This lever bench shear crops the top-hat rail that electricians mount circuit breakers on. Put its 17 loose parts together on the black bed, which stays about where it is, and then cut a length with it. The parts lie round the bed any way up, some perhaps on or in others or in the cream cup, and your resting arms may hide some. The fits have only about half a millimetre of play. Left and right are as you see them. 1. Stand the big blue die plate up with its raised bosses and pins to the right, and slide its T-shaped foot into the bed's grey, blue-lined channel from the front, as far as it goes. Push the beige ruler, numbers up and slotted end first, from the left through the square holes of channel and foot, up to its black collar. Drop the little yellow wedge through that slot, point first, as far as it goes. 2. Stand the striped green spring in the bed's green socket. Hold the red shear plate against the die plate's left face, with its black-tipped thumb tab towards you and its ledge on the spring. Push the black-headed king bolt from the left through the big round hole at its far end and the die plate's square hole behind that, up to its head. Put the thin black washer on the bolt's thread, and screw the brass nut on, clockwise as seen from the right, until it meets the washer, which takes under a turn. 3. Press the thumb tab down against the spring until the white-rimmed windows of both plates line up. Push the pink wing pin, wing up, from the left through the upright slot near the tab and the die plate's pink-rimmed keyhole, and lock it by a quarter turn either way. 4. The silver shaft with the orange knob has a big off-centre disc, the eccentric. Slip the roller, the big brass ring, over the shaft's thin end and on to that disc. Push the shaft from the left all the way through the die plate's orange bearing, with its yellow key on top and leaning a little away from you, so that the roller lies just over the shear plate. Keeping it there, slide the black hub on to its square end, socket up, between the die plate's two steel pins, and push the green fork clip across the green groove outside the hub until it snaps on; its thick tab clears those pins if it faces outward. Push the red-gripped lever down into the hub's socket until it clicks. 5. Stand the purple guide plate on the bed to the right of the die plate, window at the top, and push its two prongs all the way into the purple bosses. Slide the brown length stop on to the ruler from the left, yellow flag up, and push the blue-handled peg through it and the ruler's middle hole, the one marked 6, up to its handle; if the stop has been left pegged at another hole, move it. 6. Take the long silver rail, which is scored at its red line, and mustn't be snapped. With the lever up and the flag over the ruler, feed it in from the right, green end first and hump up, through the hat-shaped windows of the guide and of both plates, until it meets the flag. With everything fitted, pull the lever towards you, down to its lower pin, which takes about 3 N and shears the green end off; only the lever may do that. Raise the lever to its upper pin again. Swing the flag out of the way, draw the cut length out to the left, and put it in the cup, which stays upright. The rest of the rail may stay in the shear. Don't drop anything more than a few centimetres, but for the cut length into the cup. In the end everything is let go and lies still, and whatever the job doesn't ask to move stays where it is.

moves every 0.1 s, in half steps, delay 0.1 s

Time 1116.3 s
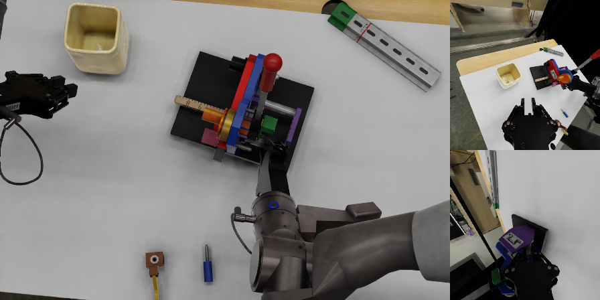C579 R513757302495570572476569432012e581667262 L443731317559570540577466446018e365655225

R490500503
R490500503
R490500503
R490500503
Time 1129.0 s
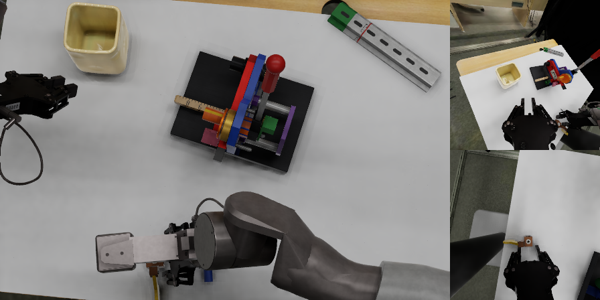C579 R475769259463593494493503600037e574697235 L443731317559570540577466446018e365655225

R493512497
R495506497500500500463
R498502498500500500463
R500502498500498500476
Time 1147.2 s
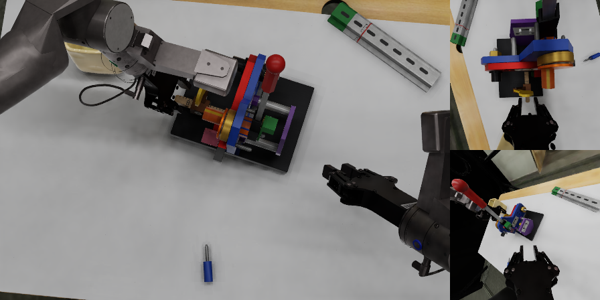C579 R532737287445566551582556516026e621652209 L480758321534593489468500405032e403667272

R449516465490502497494 L492478501497480492500
R431514455486500500500 L488476502497476490500
R453508470490500501500 L492486499497486494500
R454510472492498499500 L488484500497486494500
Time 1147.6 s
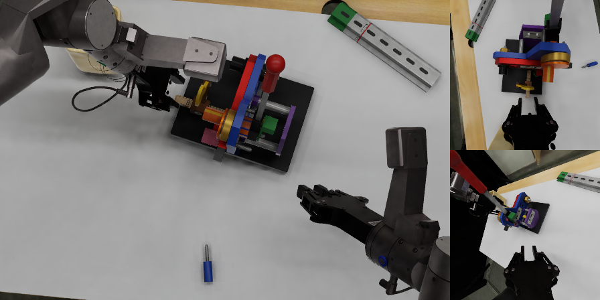C579 R523740281447571546583555511021e619658212 L478754321539592492481500402032e398666269

R449518467489500493500 L486478498497480492500
R433516455487498494500e473560520 L478476499497476490500
R453508470492498497500e481544509 L488486498497486494500
R452510473493498495495 L484486498497486494500
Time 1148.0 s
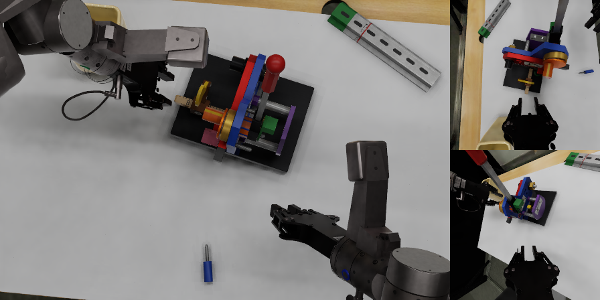C579 R514744274451577541586551507021e615667216 L475750321545589496494498400032e392666265

R449520467490498487495 L481480497497480492500
R431520457488496490500 L469478498495476493500
R452510473491496495500 L481484497497486494500
R454514472490496489500 L479484497497484494500
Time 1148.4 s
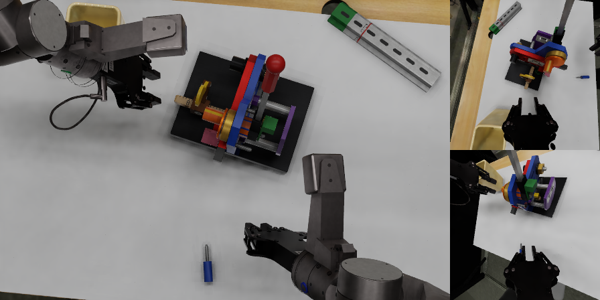C579 R505748268457583535589545505017e607677221 L471746321549587500507496400032e386666260

R451524471491496477500 L473478494495478491500
R437520467491494481500 L467478497497478490500
R441524470491494477500 L461476495497472490500
R445530471492494469500 L454470490494466489500
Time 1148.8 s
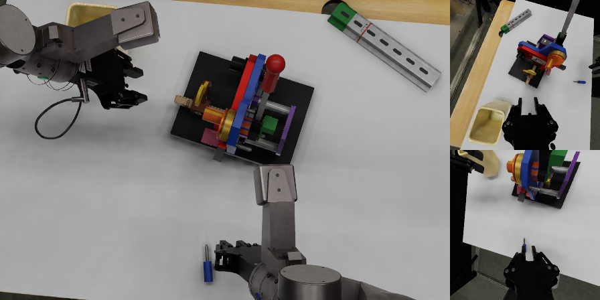C579 R497754262473592528596527504017e592685233 L465742320555583506524491403032e380664253

R451526481493492467500 L446470490494466487500
R462524487495492466500 L446474490494466487500
R498528529509490464500e375378684 L448476491492464489500
R507528546514490472500e408428590 L456480490494468489500
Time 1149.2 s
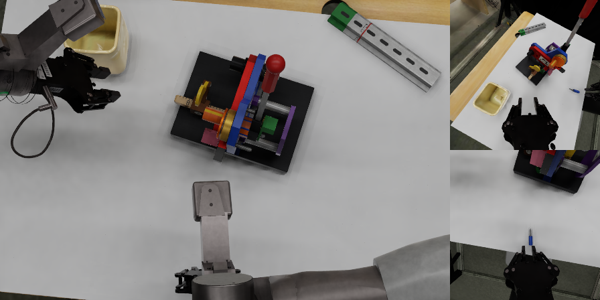C579 R490760257493597522600506506017e573681255 L454736319560578518547483414032e372660242

R501520524506494485500 L473488492497482494500
R497506507 L477492491495482495500
Re484476518 L479486495495478491500
Re483470521 L475490495497480494500
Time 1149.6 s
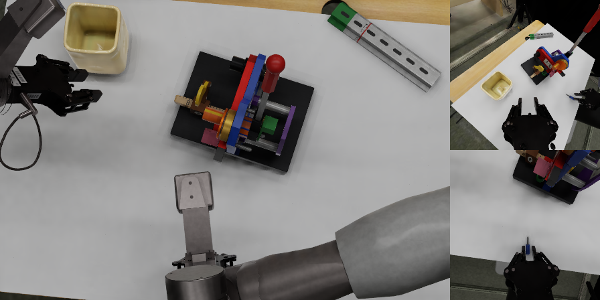C579 R490763259499597523600499507017e563674264 L449733318561575525560477423032e368656236

R497498508 L485494496499488496500
R499498504 L491496495497488494500
L490494497497484494500
Re490484512 L488494498497482494500
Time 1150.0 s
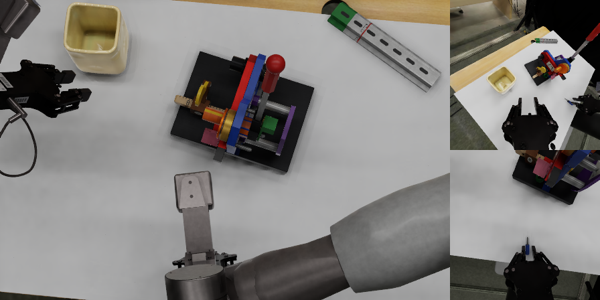C579 R490763260499597525600499508017e562671266 L446732317561573531567474430032e366652232

Re488482512 L489494495497484494500
R496498503 L489496495495476491500
L490496497494468487500
L493500495495482495500
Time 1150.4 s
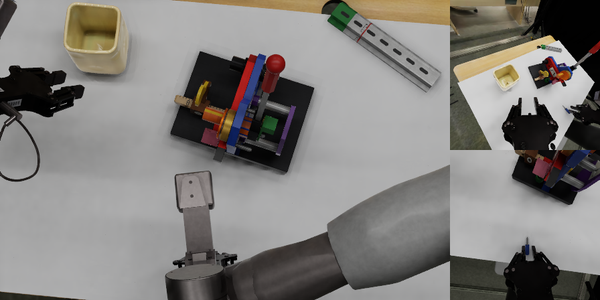C579 R490763260499597525600499508017e561669267 L444730318559570540576467445032e365649229

L499502494
hold
hold
hold
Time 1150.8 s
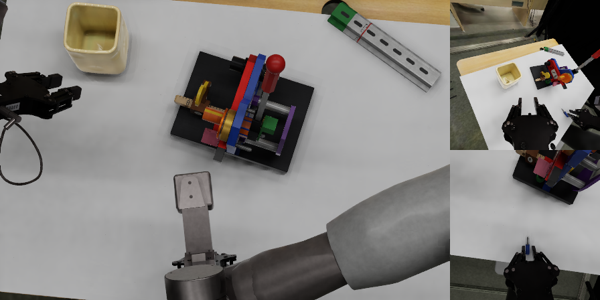C579 R490763260499597524600499508017e560669267 L443731317559570540577466446032e365648229

hold
R501514504
R501524506
R505528505500502498500
R502516502
R500512502
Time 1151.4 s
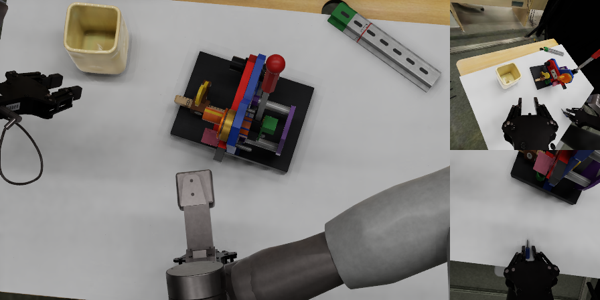C579 R491767261500597524600499507017e560670267 L443731317559570540577466446032e365648229

R498514502
R500516502
R500516502
R498516502
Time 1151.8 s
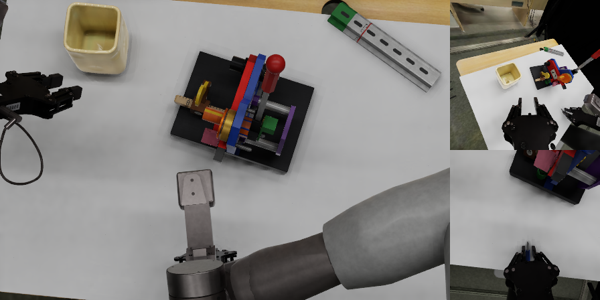C579 R490770262499597524600499507017e559672266 L443731317559570540577466446032e365648229

R498514502
R500508500500498498483
R500502500500498498483
R500500500500500500493
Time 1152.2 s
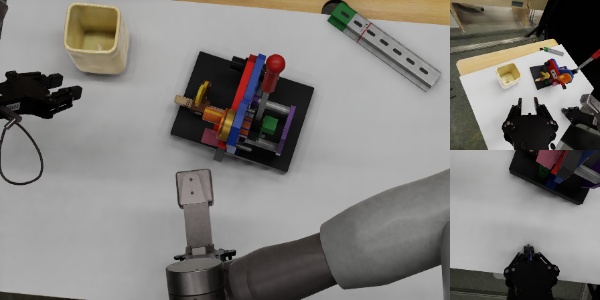C579 R490771262500597524600498508004e559672266 L443731317559570540577466446032e365648229

hold
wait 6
R500490500
R500480500
R494466503501500504497
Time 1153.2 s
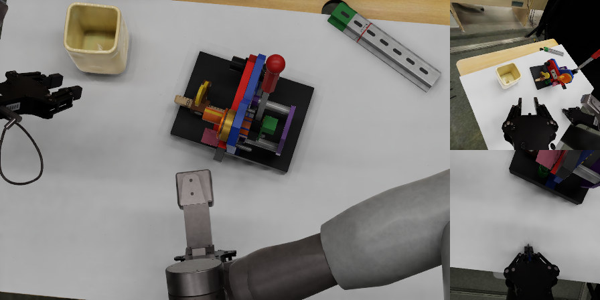C579 R490770261500597524600498508004e560672266 L443731317559570540577466446032e365648229

R489460506501502506497
R469462512501504520497
R452464517503504534497
R453462523505506536497
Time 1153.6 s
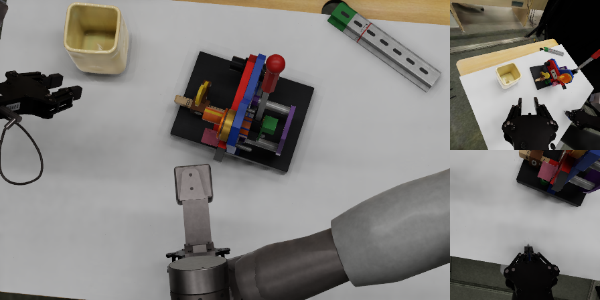C579 R484762263486596525599513506004e564670266 L443731317559570540577466446032e365648229

R455460523505506536497
R458458528507506535497
R464456529507506535497
R470454531509506535497e549510477
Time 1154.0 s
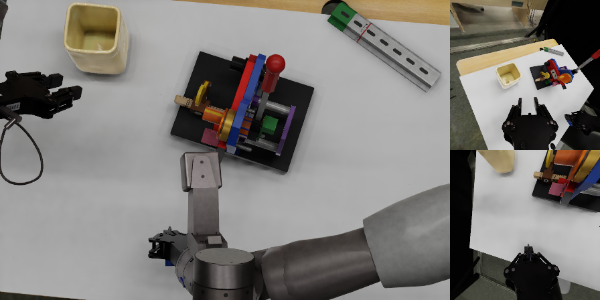C579 R474753269463588531592538503004e573669264 L443731317559570540577466446032e365648228

R477454534511506533497e549512473
R482456533513506533497 L502500498503498492500
R489454536515506534497 L503500495506494483500
R499458535517504532497 L503510475505490475500
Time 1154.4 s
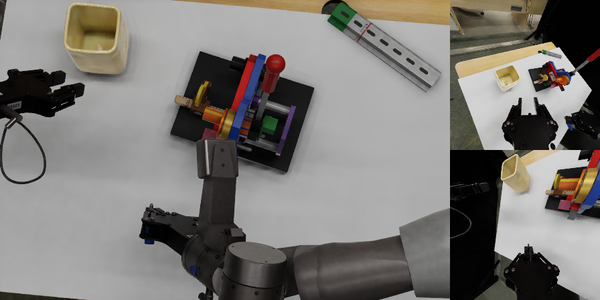C579 R470743276444572541580560505004e582671259 L445729317563565544576463446032e364648228

R505460534518504530497 L506514459506490469500
R514466528520502527497 L514520439506490469500
R520472525522500527497 L518524429503488467500
R527480518521500521497e542510456 L525524420504490469500
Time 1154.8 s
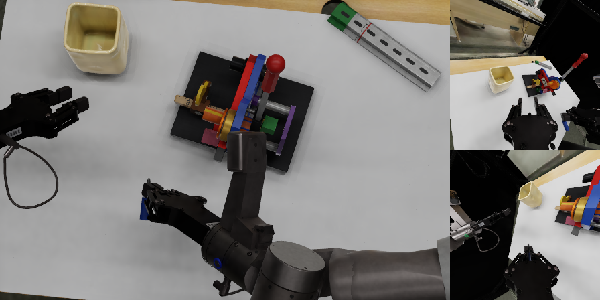C579 R471733283430550551564575516004e591671252 L448730309572544553569448449032e364646225

R532486512521500517497e536510458 L525524422504492473500
R525490506514500514497 L525520436501494480500
R527494502516498512497 L523520438501494480500
R528490498522494513497 L527514434505494475500
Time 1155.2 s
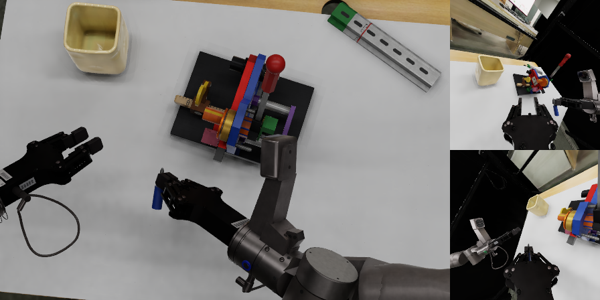C579 R476729285424533556555579528004e597672246 L453732297575528559562439451032e364651223

R530498496518496510497 L527520432503494477500
R518504497507498503497 L527520434503494479495
R506504497 L531516433505492475495
L528516439503494477500e518556469
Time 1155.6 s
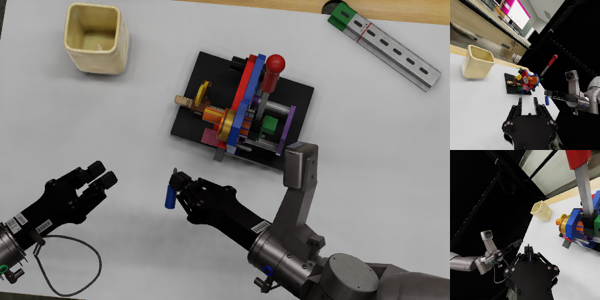C579 R479729285422525557551579535004e600672243 L459734285576512564553431451028e367660221

L530518439503494477500e523562462
L532512441506490473500
L526514454501492480500
L525512460503492479500
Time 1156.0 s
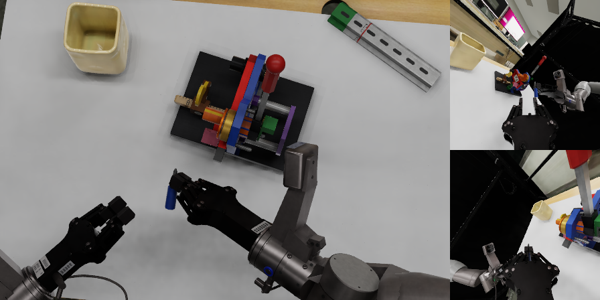C579 R479729285422525557551579535004e600672243 L465736274573497568543424451028e372673214

L525504464506492475500
L524508468503494479500
L520504485505492479500e546550451
L523500493506490475500e555554446
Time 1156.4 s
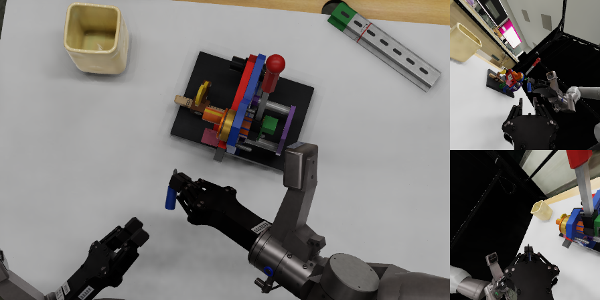C579 R479729284422525557551579535004e600672243 L471735269568481571532420449028e379683208

L514504496503490481500
L510504503503496492500
L509500509
L510496511501498496500
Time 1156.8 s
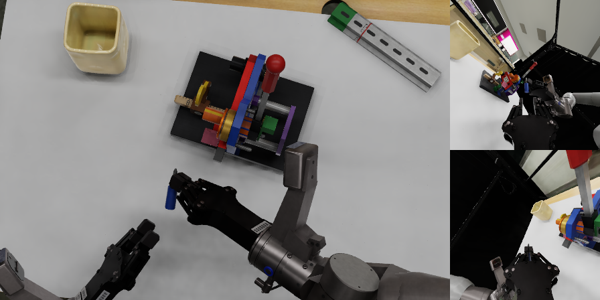C579 R479729285422525557551579535004e600672243 L473736269562474574526418449028e386689203

L508496511e512508486
L509496509e512508484
L505498509500498498500
L505498505
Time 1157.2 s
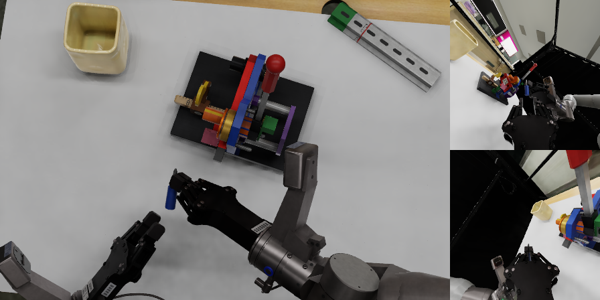C579 R479729285422525557551579535004e600672243 L475734272561472574525418449028e388690201

hold
hold
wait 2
L505496509
L511494521502500498500
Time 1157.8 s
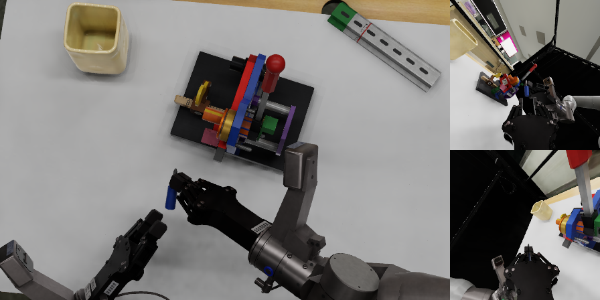C579 R479729285422525557551579535004e600672243 L476735273561472574525418449028e389691202

L510494515
L510494513
L510494515
L512492514
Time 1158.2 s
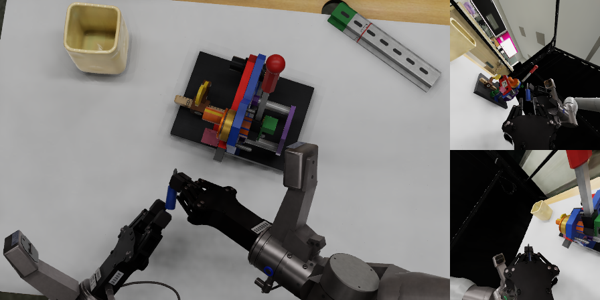C579 R479729285422525557551579535004e600672243 L477733276560471574524418448028e390692203

L509496507e507504493
L509496505e509504491
L507498507
L509496509
